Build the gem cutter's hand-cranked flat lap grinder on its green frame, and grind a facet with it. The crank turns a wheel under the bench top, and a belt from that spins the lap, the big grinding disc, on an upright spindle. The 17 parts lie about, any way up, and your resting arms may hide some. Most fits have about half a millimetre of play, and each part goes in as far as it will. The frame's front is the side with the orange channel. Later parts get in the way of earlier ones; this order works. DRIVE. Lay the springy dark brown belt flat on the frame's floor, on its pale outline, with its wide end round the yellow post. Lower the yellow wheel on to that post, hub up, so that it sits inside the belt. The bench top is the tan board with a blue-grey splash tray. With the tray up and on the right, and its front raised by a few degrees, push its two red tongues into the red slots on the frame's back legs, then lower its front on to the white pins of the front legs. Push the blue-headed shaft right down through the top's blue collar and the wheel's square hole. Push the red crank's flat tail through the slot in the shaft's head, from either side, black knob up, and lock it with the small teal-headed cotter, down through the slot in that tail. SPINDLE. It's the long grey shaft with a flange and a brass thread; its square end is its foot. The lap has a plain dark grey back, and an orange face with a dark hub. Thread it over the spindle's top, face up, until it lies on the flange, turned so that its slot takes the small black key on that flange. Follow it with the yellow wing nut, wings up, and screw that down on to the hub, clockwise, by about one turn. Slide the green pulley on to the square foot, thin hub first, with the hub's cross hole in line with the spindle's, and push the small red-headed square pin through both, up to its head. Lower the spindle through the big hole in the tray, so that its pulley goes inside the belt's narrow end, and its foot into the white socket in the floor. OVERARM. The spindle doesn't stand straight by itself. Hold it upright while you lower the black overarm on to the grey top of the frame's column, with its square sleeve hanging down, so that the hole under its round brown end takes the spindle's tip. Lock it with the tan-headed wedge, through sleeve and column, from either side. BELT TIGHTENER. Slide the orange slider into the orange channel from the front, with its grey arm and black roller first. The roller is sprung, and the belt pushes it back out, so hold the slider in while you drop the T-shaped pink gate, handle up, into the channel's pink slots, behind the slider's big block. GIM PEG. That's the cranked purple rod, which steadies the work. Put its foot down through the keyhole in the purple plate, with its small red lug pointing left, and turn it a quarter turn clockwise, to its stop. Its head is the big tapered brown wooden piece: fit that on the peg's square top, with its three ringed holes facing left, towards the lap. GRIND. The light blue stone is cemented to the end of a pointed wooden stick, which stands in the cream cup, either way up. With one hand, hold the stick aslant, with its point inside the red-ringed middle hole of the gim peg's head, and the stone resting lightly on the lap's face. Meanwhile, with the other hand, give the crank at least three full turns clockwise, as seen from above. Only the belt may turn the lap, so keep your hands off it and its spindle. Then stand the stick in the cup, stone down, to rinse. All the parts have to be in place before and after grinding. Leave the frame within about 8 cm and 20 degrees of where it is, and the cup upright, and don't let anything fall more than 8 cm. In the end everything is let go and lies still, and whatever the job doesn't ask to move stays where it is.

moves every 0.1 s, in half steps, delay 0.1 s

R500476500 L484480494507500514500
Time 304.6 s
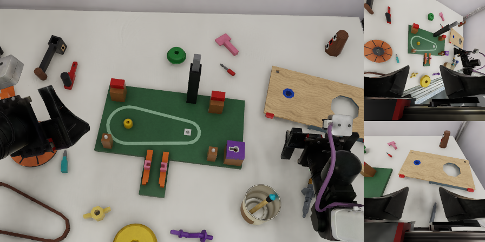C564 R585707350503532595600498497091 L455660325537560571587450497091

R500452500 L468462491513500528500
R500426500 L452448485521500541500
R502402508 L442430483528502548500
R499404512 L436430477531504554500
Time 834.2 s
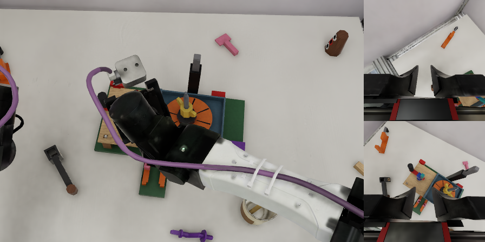C564 R483674346467556576588490546048 L412664322429554545553500585037

R423538475511502512500
R433536477509500511500
R435538476509500511500
R437536475509502511500
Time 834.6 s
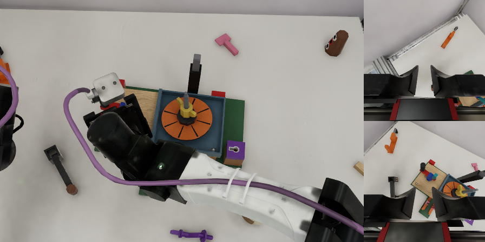C564 R473679341462553576587491549048 L412664322429554545553500585037

R431542471510502514500
R441544473508502510500
R439548469508500510500
R442544471507500512500
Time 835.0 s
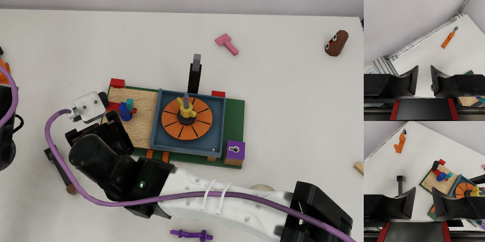C564 R463685335458549576585492552048 L412664322429554545553500585037

R435548468507500514500
R446544473507502512500
R443548474507500512500
R441546477507502514500
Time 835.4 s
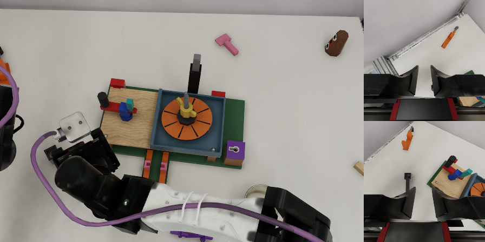C564 R455693329454548575583493555048 L412664322429554544553500585037

R435544478508502517500
R443538481508502517500
R448536494506502513500
R457526510506504513500
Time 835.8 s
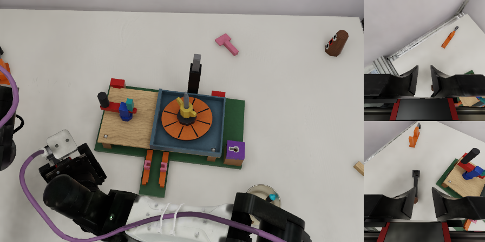C564 R448700326451545575582495557048 L412664322429554544553500585037

R461520522506506513500
R468522522505504511500
R478524519504504508500
R482522517503504507500
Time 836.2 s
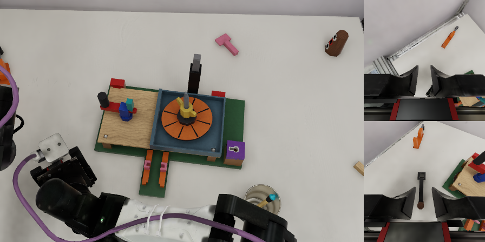C564 R442703326449542575582497557048 L412664322429554544553500585037

R481518514503504507500
R481516514503502507500
R483518515504502505500
R484520516
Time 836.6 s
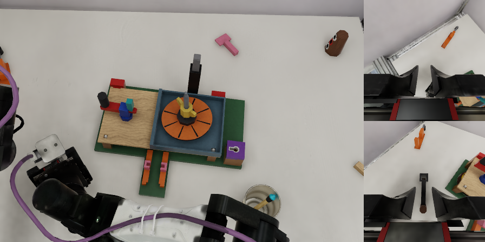C564 R439705327449541575582498557048 L412664322429554544553500585037

R488518514
R494516513
R497512512
R499510512
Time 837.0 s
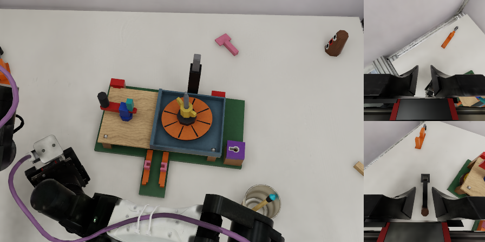C564 R438706328448541575582499557048 L412664322429554544553500585037

R499510512
R499510512
R501512510
R500510507
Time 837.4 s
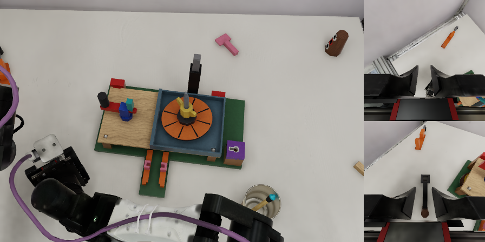C564 R437706329448540576582499557048 L412664322429554544553500585037

R501504503
hold
R500496500
hold
